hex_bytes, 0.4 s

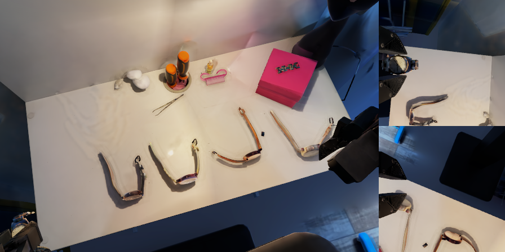R 295 609 144, -8 99 -6, -61 0 79, 22. L -268 502 -3, -12 92 37, 95 0 32, 33. Camera 698, 0 94 34, 100 0 0

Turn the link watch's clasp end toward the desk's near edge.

800800800800800800C907AE8067D57F58047FFCC4
